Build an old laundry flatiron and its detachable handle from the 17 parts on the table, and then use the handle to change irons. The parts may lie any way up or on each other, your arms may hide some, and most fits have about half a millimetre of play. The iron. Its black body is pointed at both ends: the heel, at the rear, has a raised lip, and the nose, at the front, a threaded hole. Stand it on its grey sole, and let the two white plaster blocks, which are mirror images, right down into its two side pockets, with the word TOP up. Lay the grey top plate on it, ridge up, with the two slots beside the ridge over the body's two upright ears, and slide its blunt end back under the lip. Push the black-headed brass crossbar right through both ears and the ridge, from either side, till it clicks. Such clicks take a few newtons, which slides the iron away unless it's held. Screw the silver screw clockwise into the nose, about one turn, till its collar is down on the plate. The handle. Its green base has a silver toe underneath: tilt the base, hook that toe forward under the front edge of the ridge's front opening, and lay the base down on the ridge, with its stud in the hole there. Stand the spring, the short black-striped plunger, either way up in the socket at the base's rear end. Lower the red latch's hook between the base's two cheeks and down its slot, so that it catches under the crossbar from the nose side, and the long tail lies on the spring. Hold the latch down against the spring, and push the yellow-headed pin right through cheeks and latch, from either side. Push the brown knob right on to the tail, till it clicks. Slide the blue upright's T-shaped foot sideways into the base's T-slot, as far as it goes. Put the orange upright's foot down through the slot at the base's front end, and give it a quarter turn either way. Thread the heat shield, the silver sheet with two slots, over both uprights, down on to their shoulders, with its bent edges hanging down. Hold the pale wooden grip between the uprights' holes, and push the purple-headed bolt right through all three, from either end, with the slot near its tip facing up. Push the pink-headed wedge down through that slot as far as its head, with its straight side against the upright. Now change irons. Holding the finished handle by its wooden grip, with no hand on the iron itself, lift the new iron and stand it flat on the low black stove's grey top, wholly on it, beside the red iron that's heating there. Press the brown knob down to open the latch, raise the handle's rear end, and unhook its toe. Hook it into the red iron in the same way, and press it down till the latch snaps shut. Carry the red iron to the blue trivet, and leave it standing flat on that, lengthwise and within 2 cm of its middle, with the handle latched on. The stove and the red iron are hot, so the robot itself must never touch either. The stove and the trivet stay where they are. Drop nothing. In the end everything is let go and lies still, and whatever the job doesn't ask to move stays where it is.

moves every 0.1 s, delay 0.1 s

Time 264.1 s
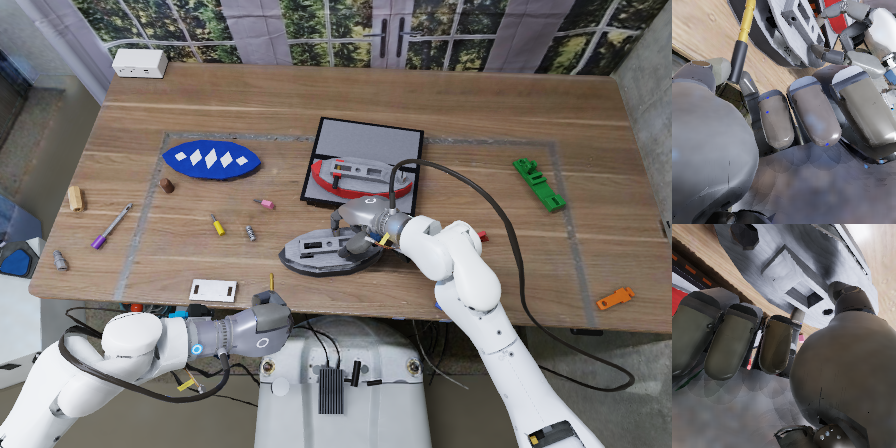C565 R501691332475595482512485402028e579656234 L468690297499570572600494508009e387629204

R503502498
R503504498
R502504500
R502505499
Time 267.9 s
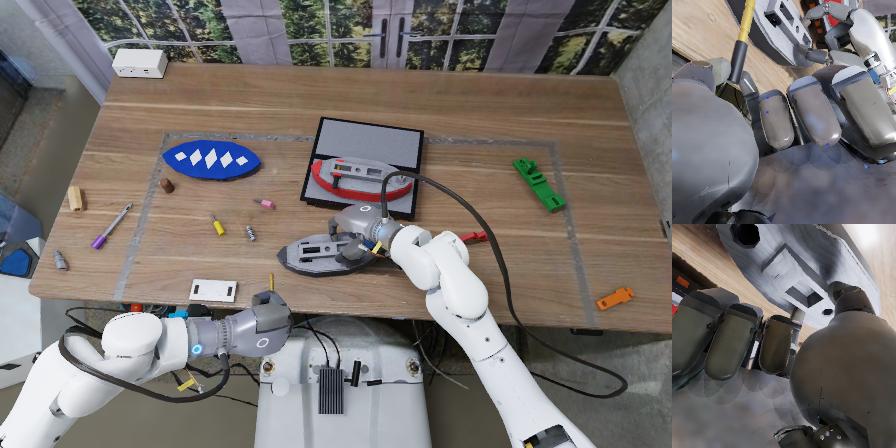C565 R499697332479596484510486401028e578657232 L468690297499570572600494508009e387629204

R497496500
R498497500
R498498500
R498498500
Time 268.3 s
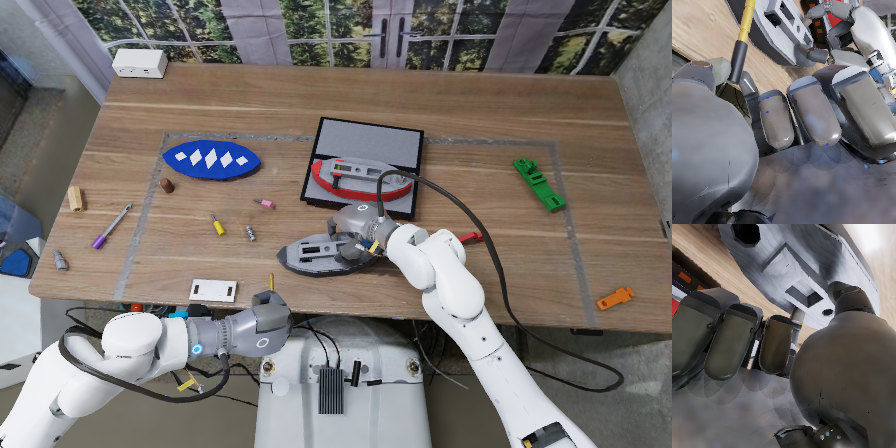C565 R499697332482597485511486402028e578657233 L468690297499570572600494508009e387629204

R498498500
R498499500
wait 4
R498499500
R495500500
R496502500500500503490
R499504500499500505490
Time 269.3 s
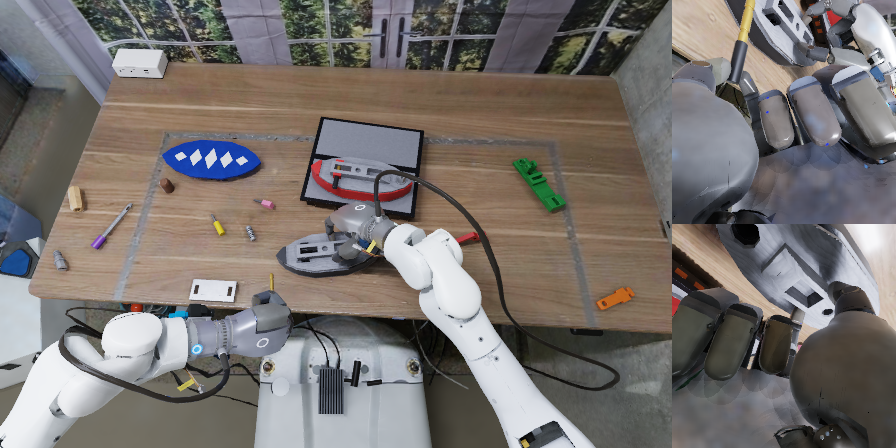C565 R497696332481597485511487401028e577657233 L468690297499570572600494508009e387629204

R503505500499501503490
R505503500
R504503500
R503502500
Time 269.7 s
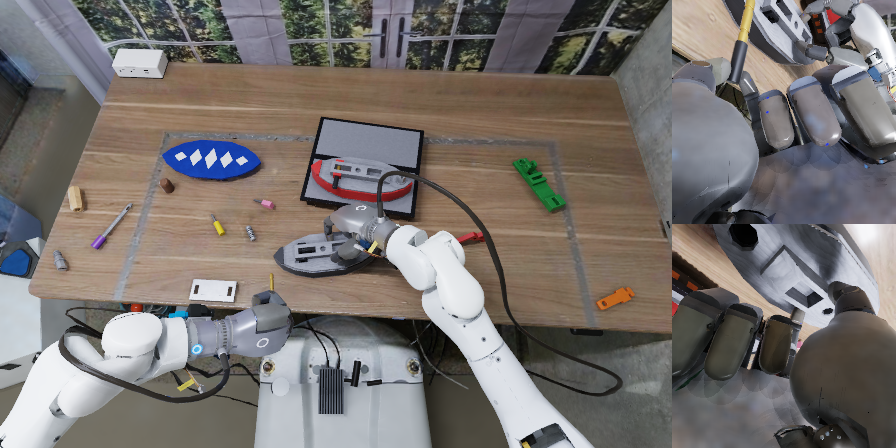C565 R497697332477596484511487402028e577657233 L468690297499570572600494508009e387629204

R503502500
R502502500
R502502500
R501502500
hold
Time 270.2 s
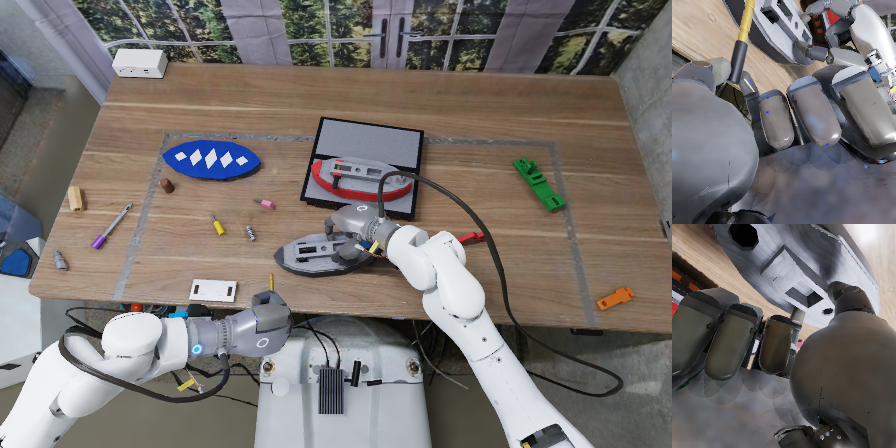C565 R497697332477596484511487402028e577657233 L468690297499570572600494508009e387629204

hold
hold
hold
R500499500500499497490
R500497501500498495490
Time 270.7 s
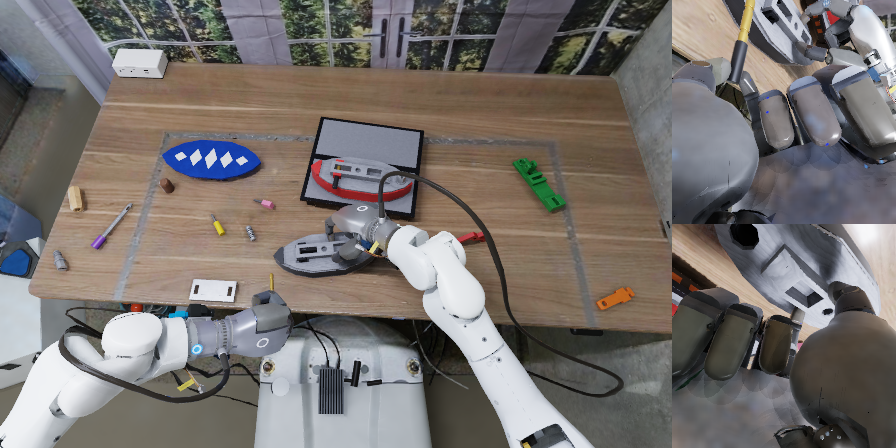C565 R498697332478596484511486402028e577657233 L468690297499570572600494508009e387629204

R498496501501499497490
R497497501
R497498499
R497498499
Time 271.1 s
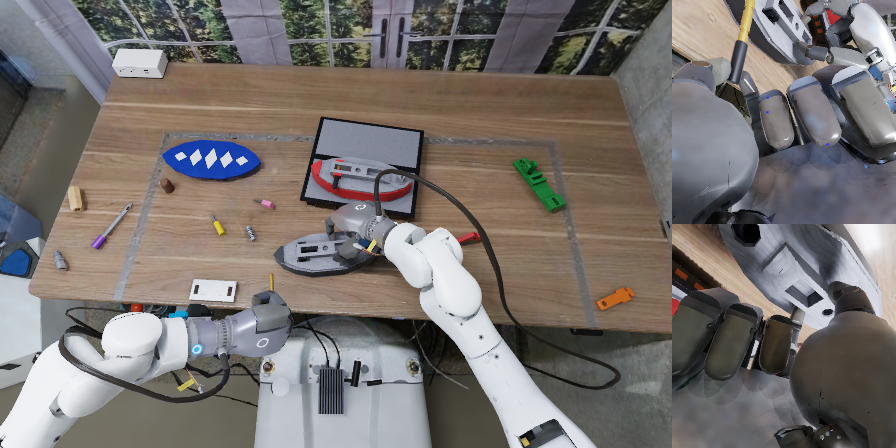C565 R498697332482597485511486402028e577657234 L468690297499570572600494508009e387629204

R498498499
R498498499
R498498499
R498499500
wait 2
R497499500
R495499500
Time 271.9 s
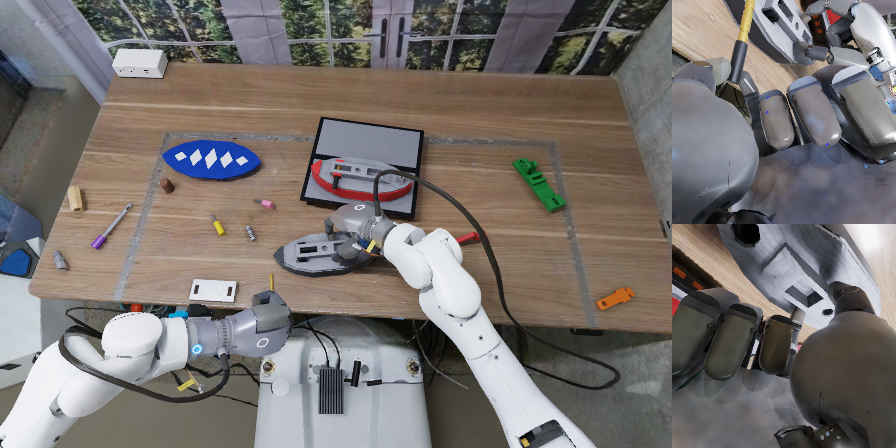C565 R498697332482597485511487402028e577657234 L468690297499570572600494508009e387629204

R495500500
R496501500499500501490
R499502500499500503490
R500503501499500505490
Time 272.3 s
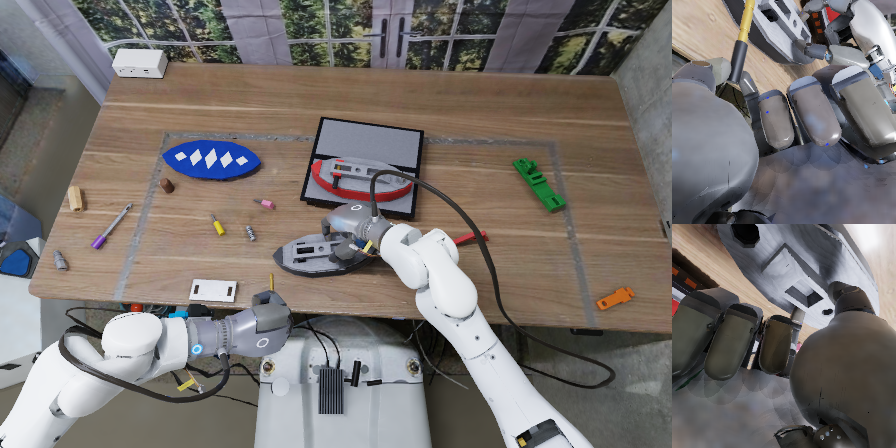C565 R496697332480597484512486402028e576657234 L468690297499570572600494508009e387629204

R503503501
R504503501
R503502501
R502501501
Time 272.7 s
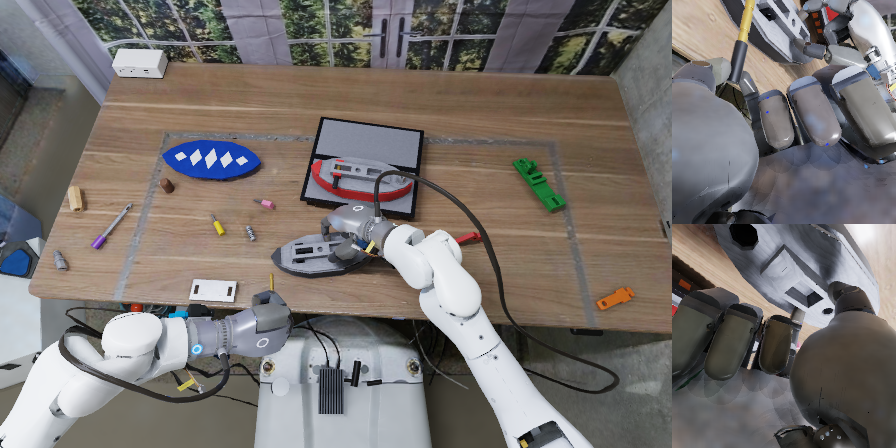C565 R495697332477596484512486402028e577657233 L468690297499570572600494508009e387629204

R502501501
R503501501
R502501501
R502501500
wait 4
R500499500501500497490
R500497500501500495490
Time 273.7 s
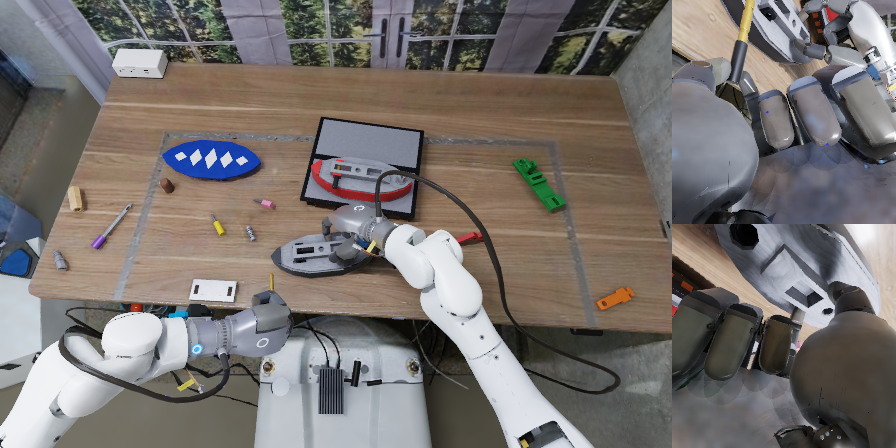C565 R496697332478596484512486402028e577657233 L468690297499570572600494508009e387629204

R497496499
R496497499
R496498500
R496497500
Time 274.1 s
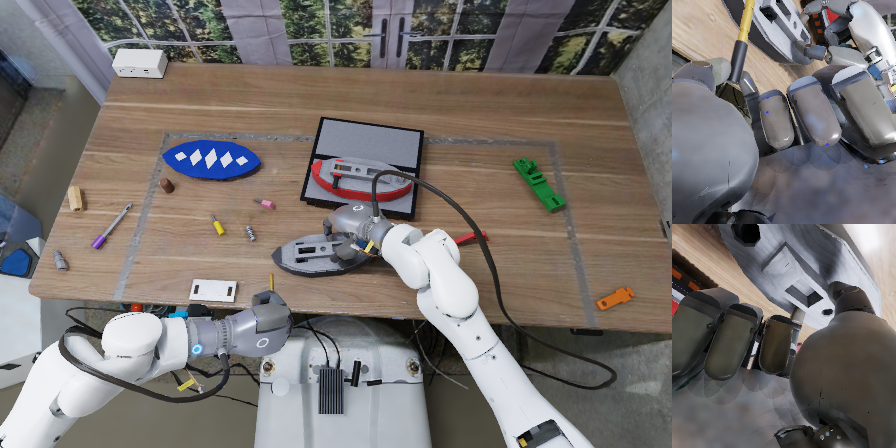C565 R497697332481597484511486402028e576657234 L468690297499570572600494508009e387629204

R496497500
R496498500
R497498500
R498498500
hold
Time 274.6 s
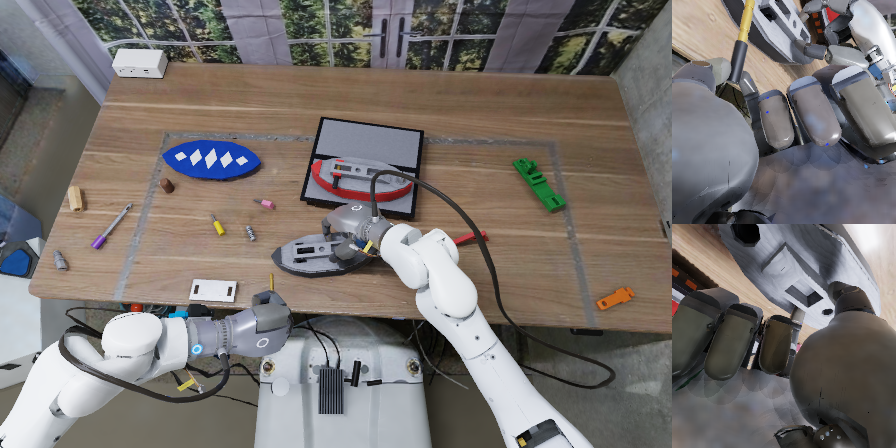C565 R496697332481597484511486402028e576657234 L468690297499570572600494508009e387629204

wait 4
R498500500
R498500500
R498501500
R498501500
R498501500
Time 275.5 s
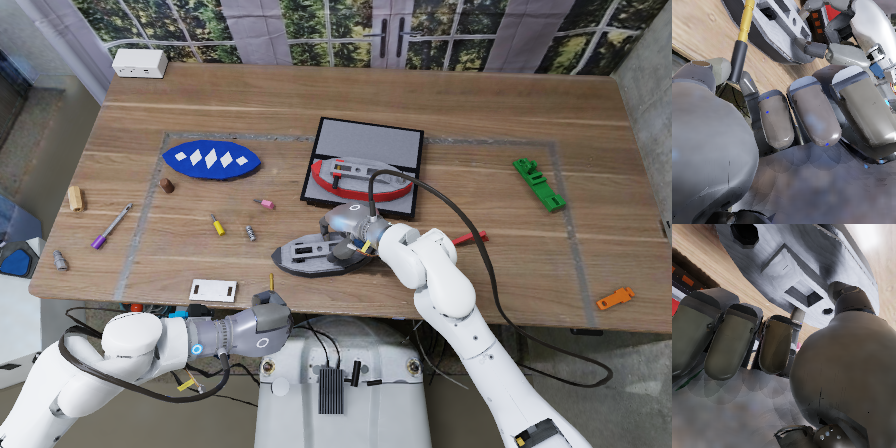C565 R495696332481597485512487402028e576657234 L468690297499570572600494508009e387629204

hold
hold
R501502500
R501502500
R501502500
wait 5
R500501500
R500502500500500501490
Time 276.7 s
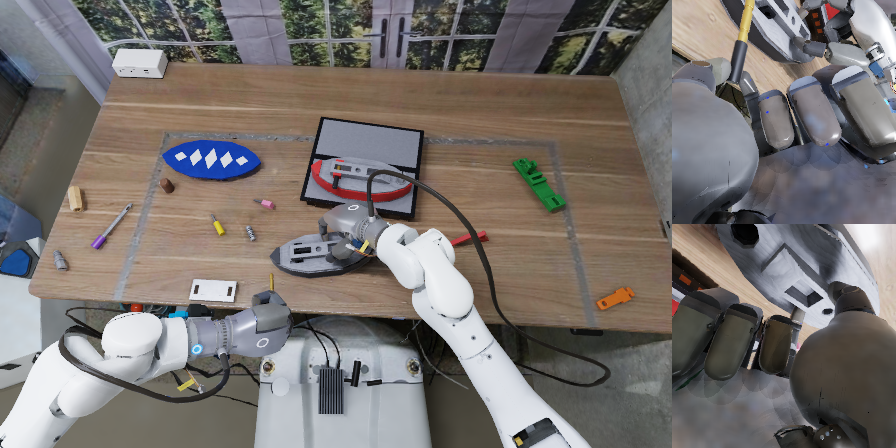C565 R495697332481597484512486402028e575657234 L468690297499570572600494508009e387629204

R499502500500500502490
R500503500500500503490
R500502499
hold
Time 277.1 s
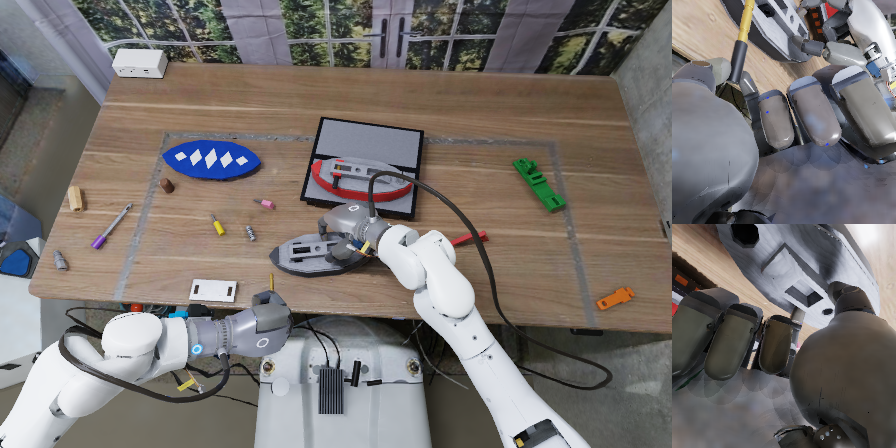C565 R494697332478596485512487402028e575657234 L468690297499570572600494508009e387630204

hold
hold
L506502503
L513505506
L523508510
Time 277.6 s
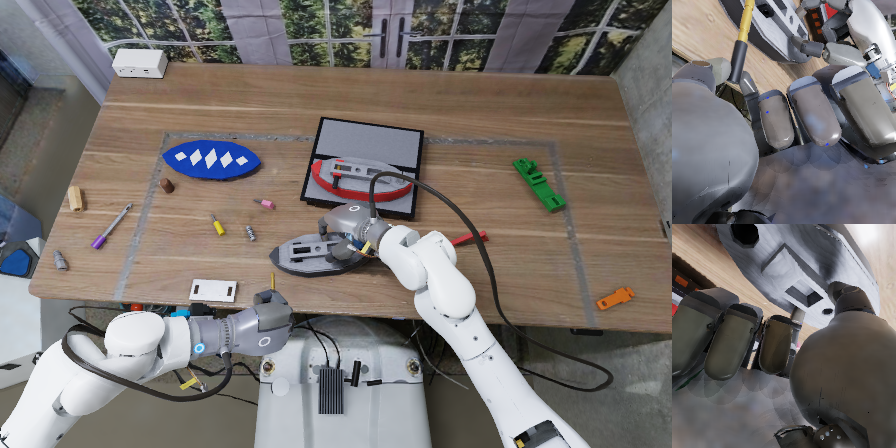C565 R494697332478596485512487402028e576657234 L469690298498570572600494508009e388631205

L531510512
L528514513
L521518512
L510519510
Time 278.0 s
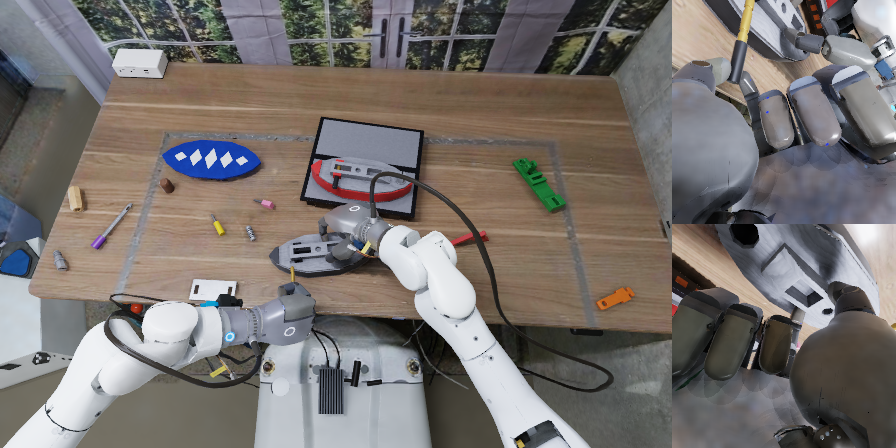C565 R494697332478596485512487402028e576657234 L479695303498570572600494508009e392638213

L505517506
L501510503e498498505
L501504500e497497503
hold
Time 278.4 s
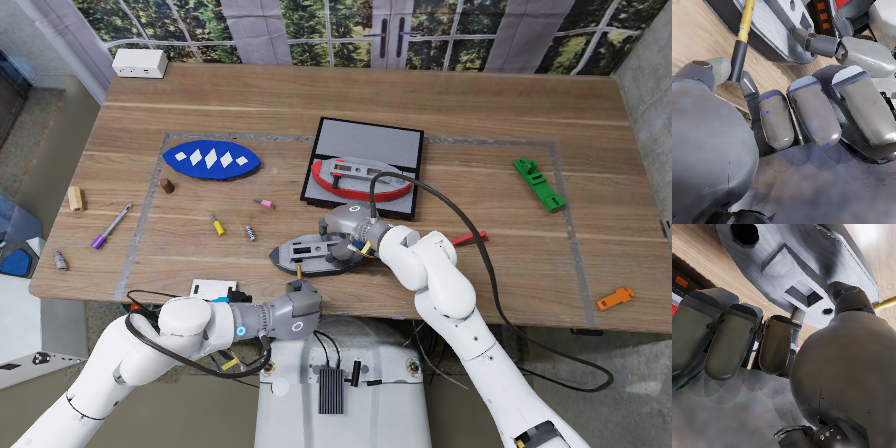C565 R494697332478596485512487402028e576657234 L481700305499570572599494508009e393640216

hold
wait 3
L499502500502501500494
L499502501504501500494
L499502500504501501494
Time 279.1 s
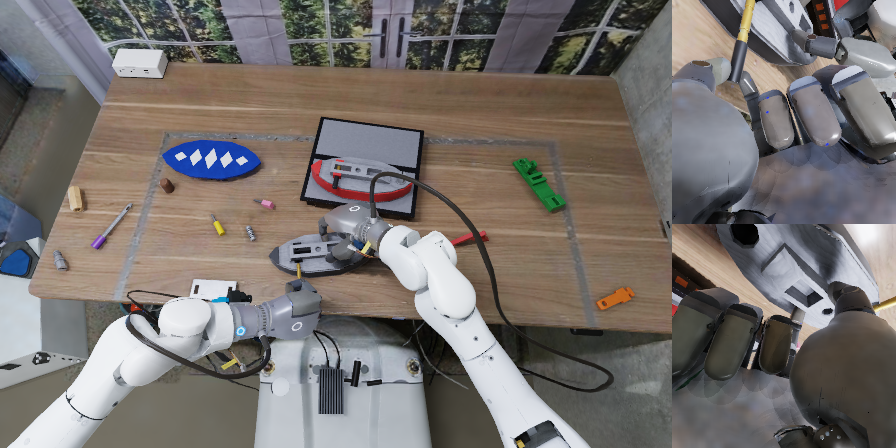C565 R494697332478596485512487402028e576657234 L481700306499568573600494507009e392639216

L500502500504502500494
L501501501503501500494
L500501501
L500499504
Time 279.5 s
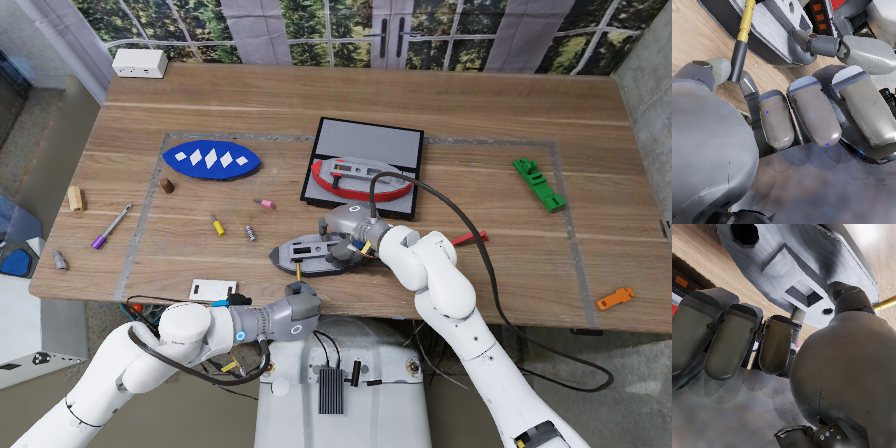C565 R494697332478596485512487402028e576657234 L480701306499565576600494506009e391638215

L500499506
L500499507
L500498508
L499498510
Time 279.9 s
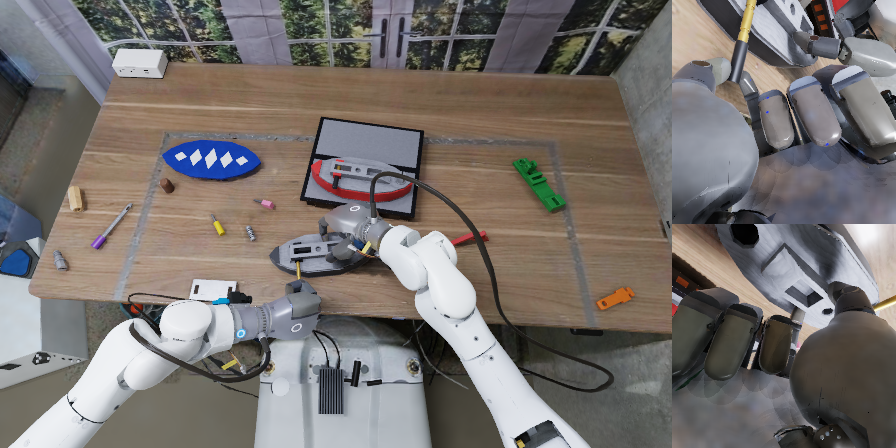C565 R494697332478596485512487402028e576657234 L480702307499566575600494506009e391638216

L498497512
L498497511
L498498508
L498498506
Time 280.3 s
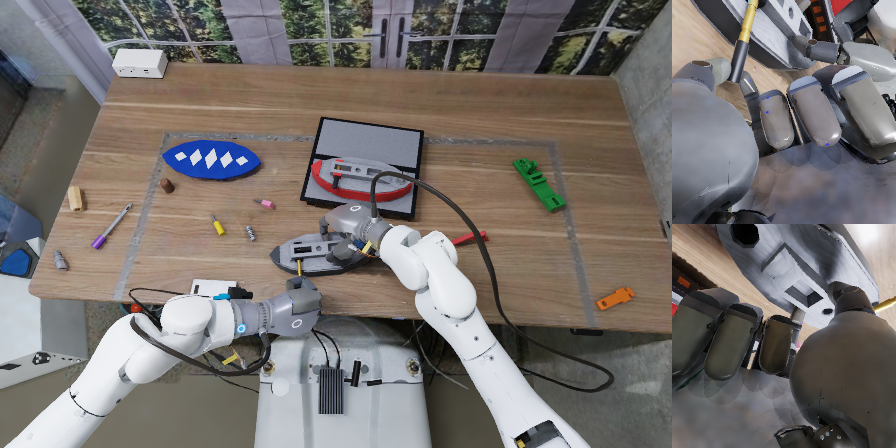C565 R495697332478596485511487401028e576657234 L481702308500566575600494505009e392639217

L498498506
L498498506
L498498505
L498498505
L498498505
L498498502
L498498498
L499497496
L500497494
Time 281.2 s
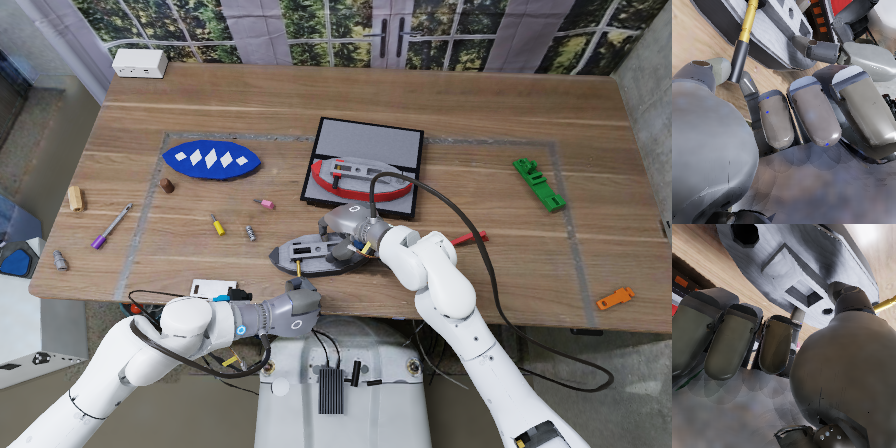C565 R494697332478596485512487402028e576657234 L480702308499565576600494506009e392638217

R502500502 L501498494501501502494
R502500502 L502499493500501504494
R502500502 L502499494499501509494
R502500502 L503498496499501513494
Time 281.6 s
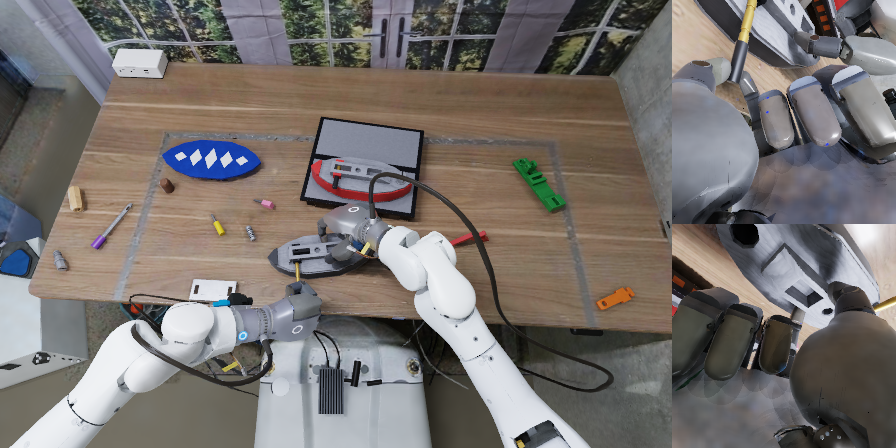C565 R494697331478596484513487402028e576657234 L479702306495565576600500506009e392639217

R502500502 L505496498499501511494
R502500502 L507496499500501508494
R502500502 L505496500500501504494e502502513
L505496499e497497508
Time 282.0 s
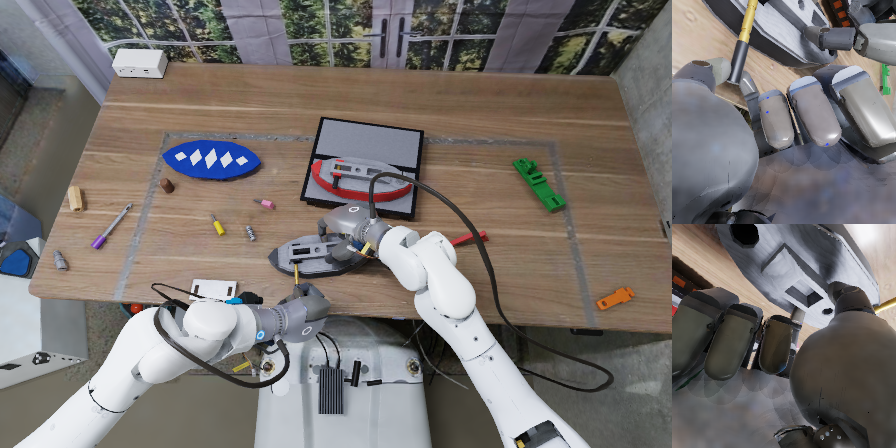C565 R494697332478596484512487402028e576657234 L479702305485565574599515506009e397644223

L501498502
hold
hold
hold
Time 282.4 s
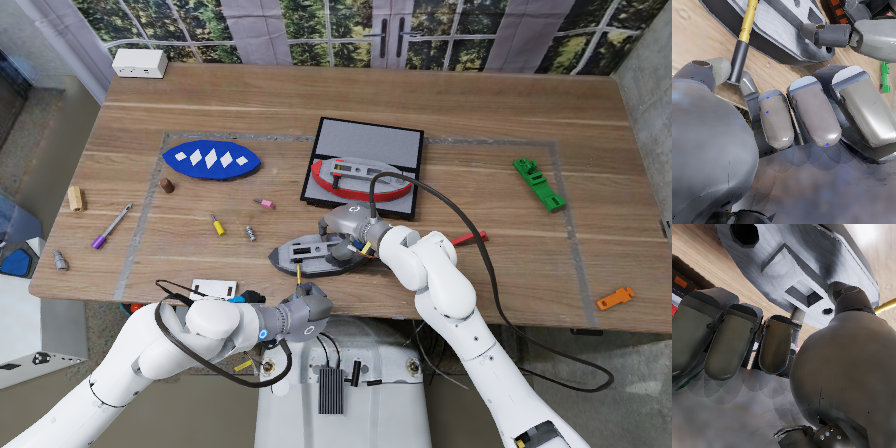C565 R494697332478596485512487402028e576657234 L480701305485565575599516506009e396643225

hold
L501500500499499499494
L501500501497498499494
L500500502
L500499505e493494511
L499499505e489490513
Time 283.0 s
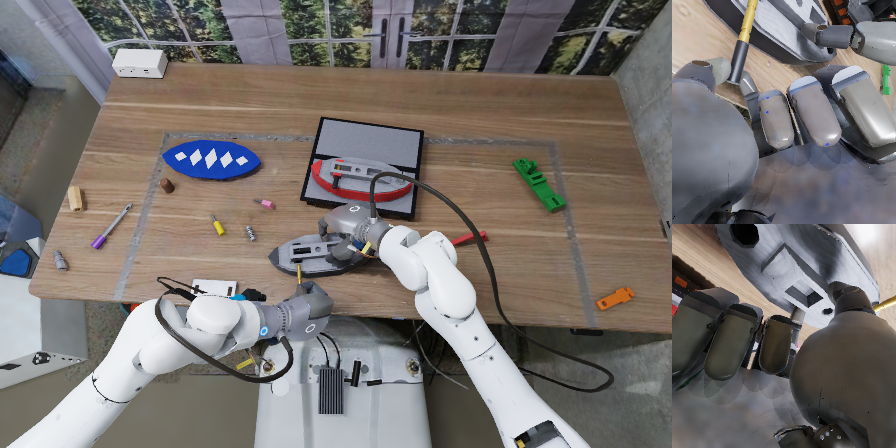C565 R494697332478596485512487402028e576657234 L481701305485567573599515507009e397644226

L497500507
L499500507
L500500507
L500500506e494493511
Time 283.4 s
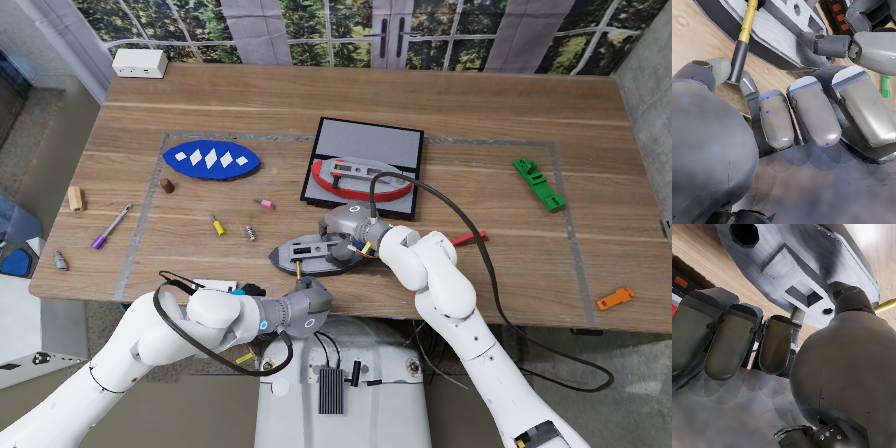C565 R494697332478596485512487402028e576657234 L480701308485567573599515507009e395642230

L500500506e492491512
L499500504
L499500503
R498500499 L499500502
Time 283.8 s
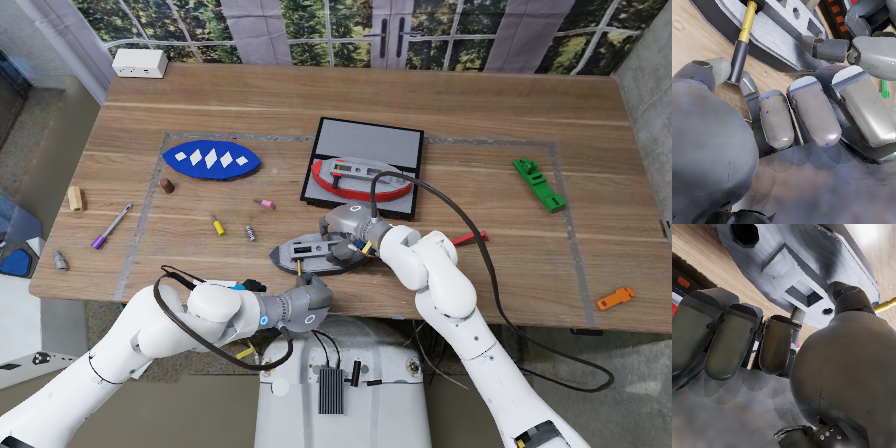C565 R495697332478596485512487402028e576657234 L480701309485567573599515507009e393640233

R498500499 L499500502
R499500498 L499500502
R499500498
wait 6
L498500505
L498499510
L498499512
L499499510
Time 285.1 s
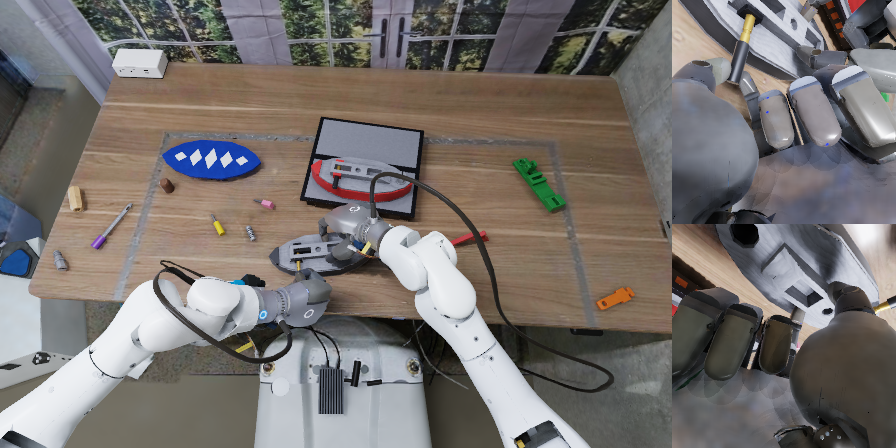C565 R494697332478596485512487402027e576657233 L479701312485567573599515507009e393639234

R500501500 L499499508e495493512
R500502499 L499499507e494491512
R500502498 L499498507
R499503496 L498498509
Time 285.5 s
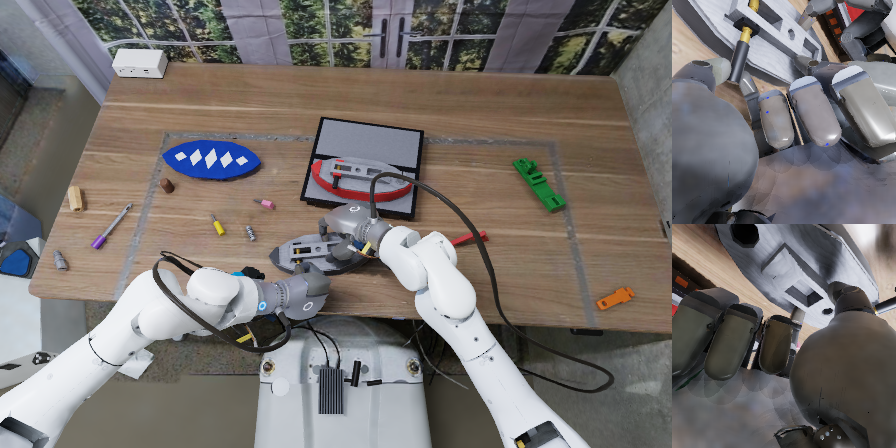C565 R494697332478596485512487401027e576657233 L479701315485568572599515507009e392638238

R499503496 L498498510
R499503496 L498498511
R499503496 L498498512
R499503496 L498498512e497494510
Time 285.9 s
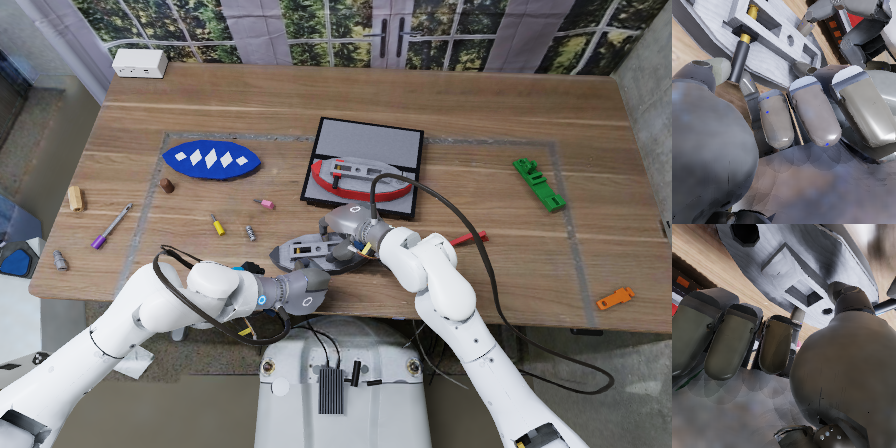C565 R494697332478596486511488401027e576657233 L479701317485568572599515506009e392637240

R499503496 L498498510e497494508
R499503496 L498498506
R499503496 L498498505
R499503496 L498498505
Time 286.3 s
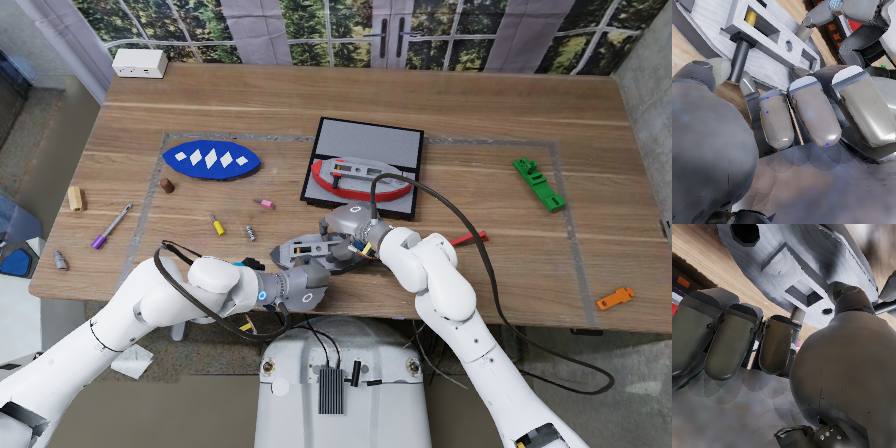C565 R494697332478596486511488401027e576657233 L479701318485568572599515506009e392636242

R499503496 L498498505
R499503496 L498498505
R499503496 L498498505
R499503496 L498498505
R499501498 L499499502
R500499500500500500490 L500500499500500500494
R500499500500500500518 L500500500500500500516
R500500500500500500518 L500500500500500500516
R500500500500500500515 L500500500500500500510
L501501498
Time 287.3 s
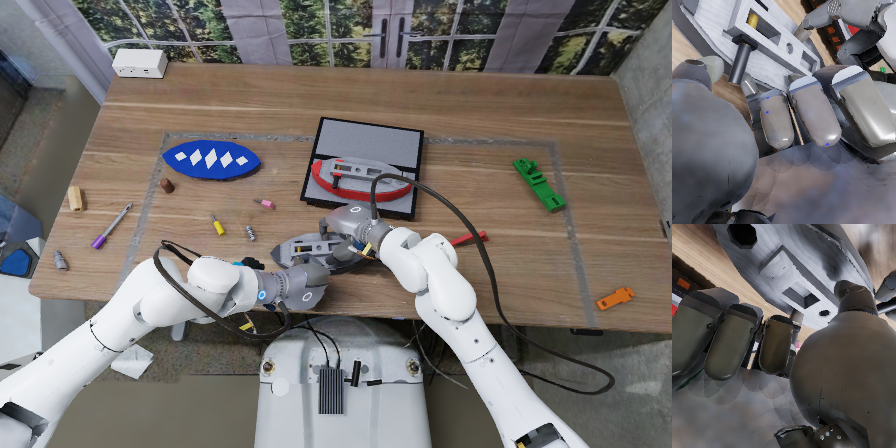C565 R495698332478596485511488401039e576657233 L479701319485568572599515507019e392636242

R499498501 L501501497
R499498501 L501501497
L501501497
L501501497
L502501497
L502501497
L501501497
L501501497
L501501497
L501500498
hold
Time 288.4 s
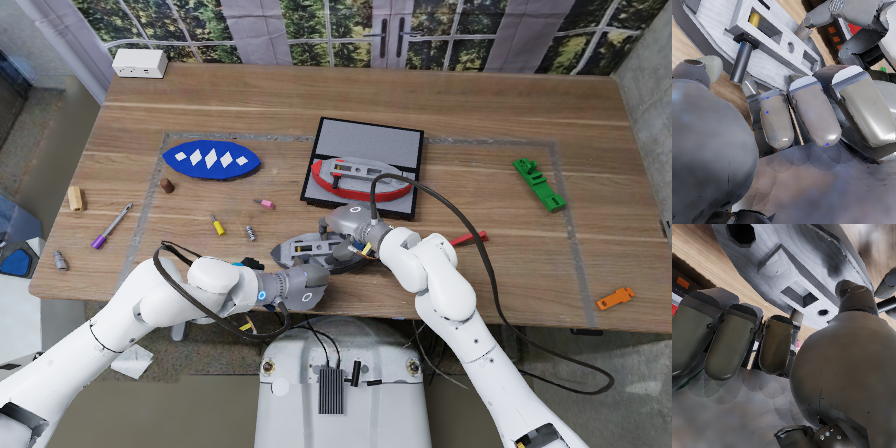C565 R494697332478596486511488401040e576657233 L479701319485568572599515507020e391636241

hold
R501494500 L500495491
R501488501 L500490483
R503480503 L486483486502496495500
R504476504 L473478492504491490500
R504478504 L455479506506485486505
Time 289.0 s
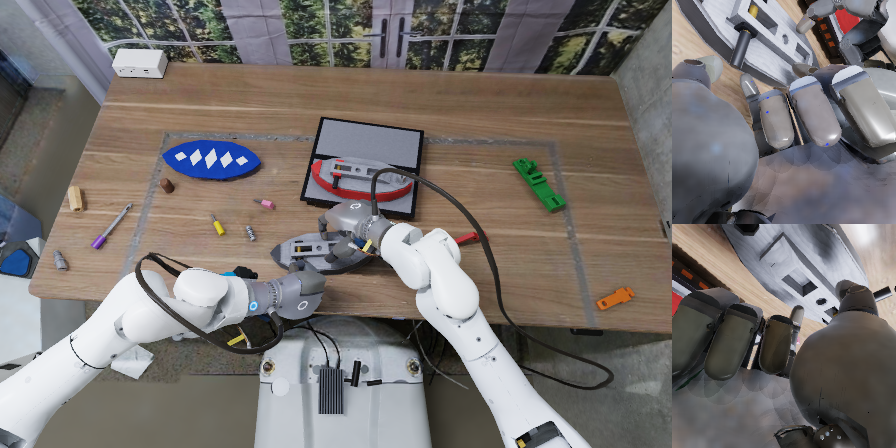C565 R495692332478596485512487402040e576657234 L476695314487567573599509510020e387631234

R503483504 L448482515506481483505e474452447
R502491503 L440486520506479483500e488469447
R501496502 L440488519506479482500
L440491518506477482500
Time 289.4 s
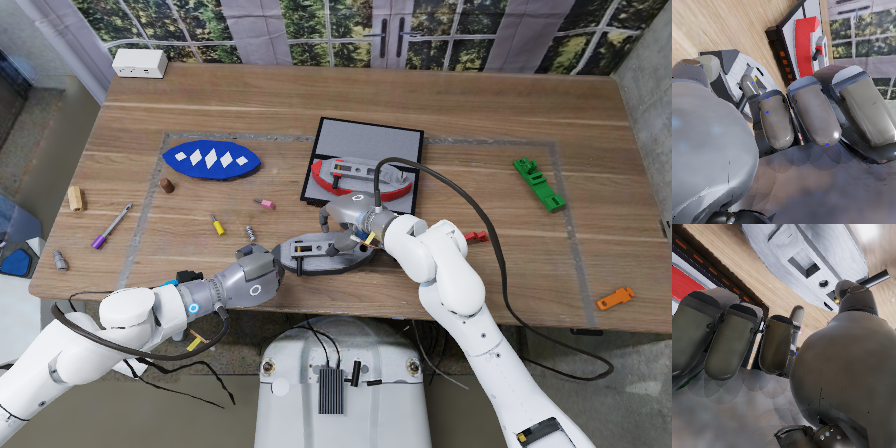C565 R495687332478596486512488401040e576657235 L458686321485564576592481534024e379618214

L441493518506476483500
L445495516506477483500
L448496516506477483500
L450499515505476483500
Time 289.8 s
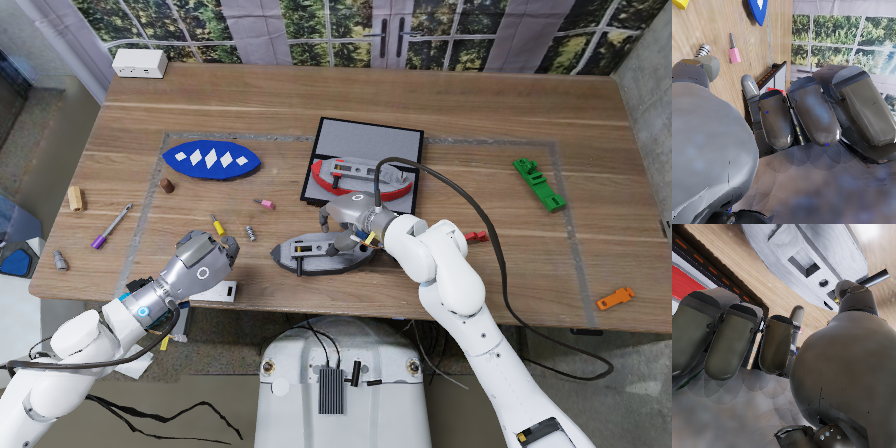C565 R495687332478596486512488401040e576657236 L437682328477561576569456557024e385623197

L452500514506476483500
L454501514506476484500
L455502514506476483500
L456502514506476483500
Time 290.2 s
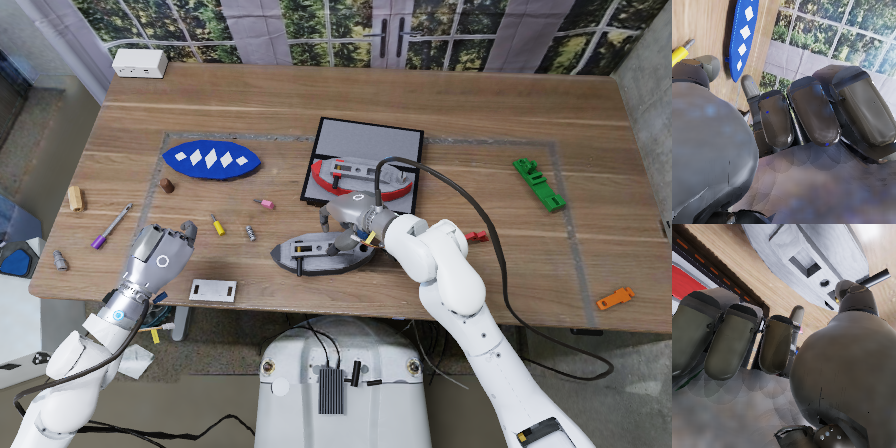C565 R496687333478596486511488401040e576657236 L417682334467562571535438570024e396633190

L456503514506476484500e527525503
L457504514505476484500e527525508
L458504513505476484500
L459504513506476484500
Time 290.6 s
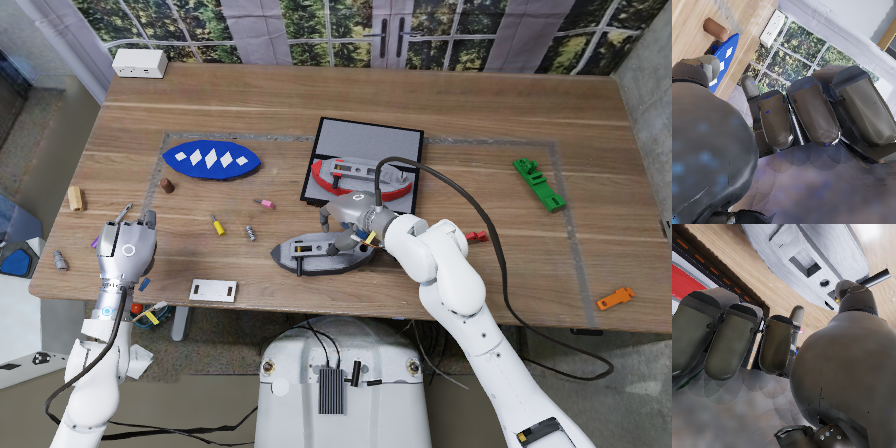C565 R496687333478596486511488401040e576657236 L399683339458565563494429570024e407643191

L460504513506476484500
L461505512505476484506
L462504511505476484506
L462504510506476484505
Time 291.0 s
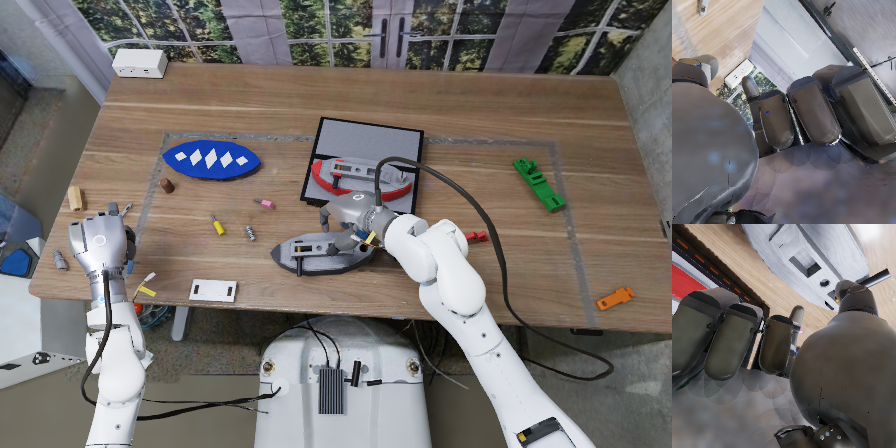C565 R496687333478596486511488401040e576657236 L382685343453571553456429556028e420653199

L463504510506476484500
Re504498502 L464504508505475484500
Re504498502 L465503506506475484500
L467503504506476484505
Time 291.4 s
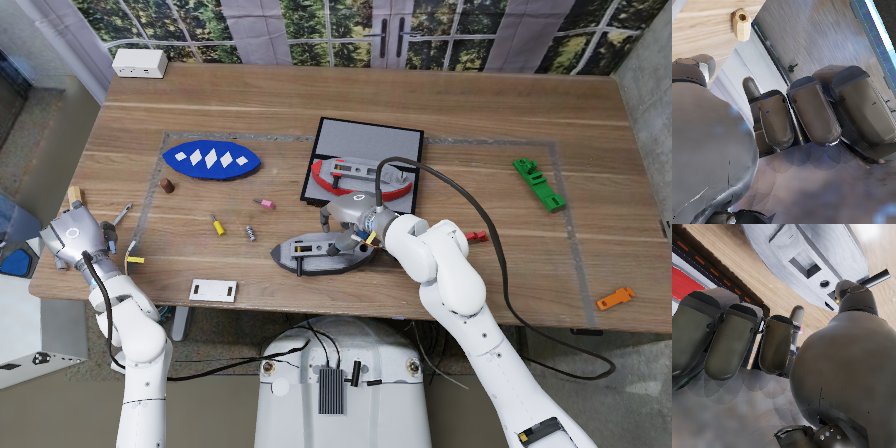C565 R496687333478596485511488401040e576657236 L367687345453578541426440530031e431659214

L468505502505476483505e514502549
L470505499505476483505
L473504497505476484500
L476506492504476484500
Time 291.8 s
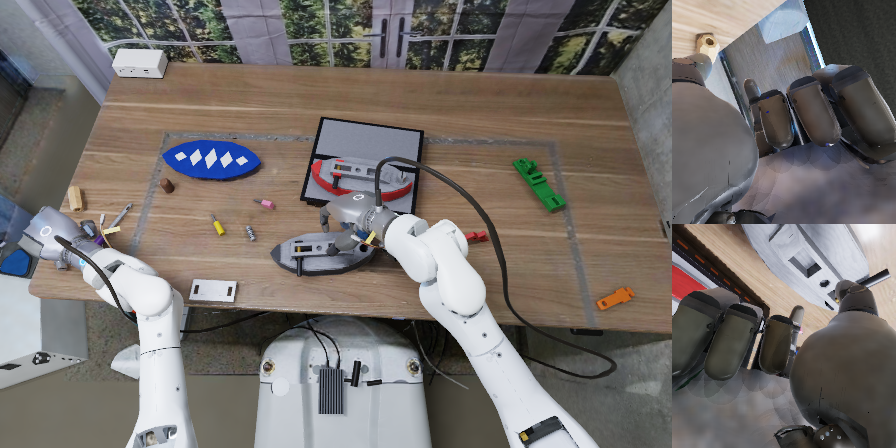C565 R496687333478596486511488401040e577657236 L354690344459586531409458498036e438660232

L478506488504476483500
L481507483504475483500
L483507480504475484500
L486508481503478484500
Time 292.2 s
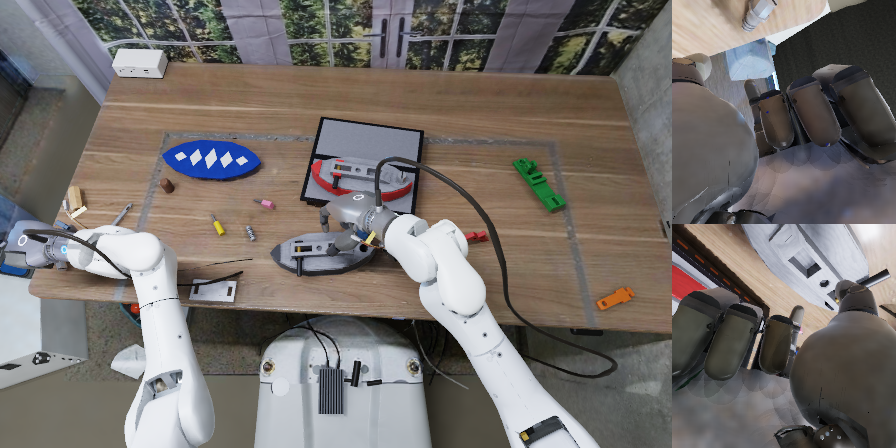C565 R496687333478596486511488401040e577657236 L345693336471593522409480464037e440656251

L486508483503480485500
L488505487503484489500e504481536
L490503490502487492500e508482532
L499507496502493493500
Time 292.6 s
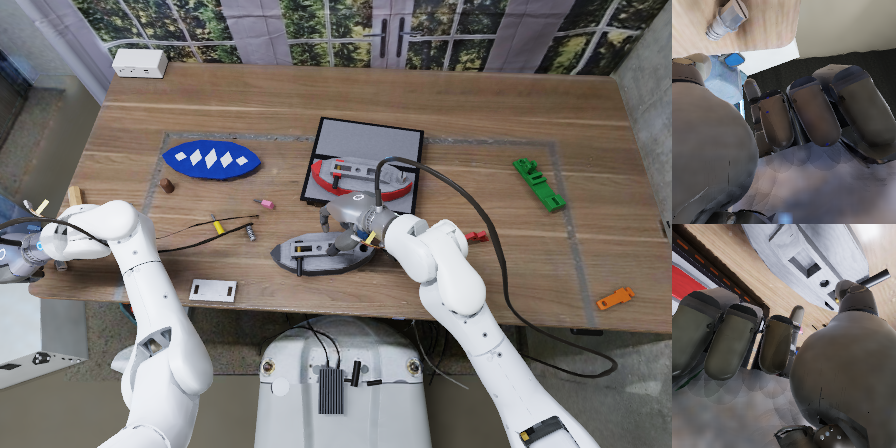C565 R496687333478596486511488401040e577657236 L339695329481596519419496441037e439650264

L501503499501498497500
L502502501
L502501501
L502501501
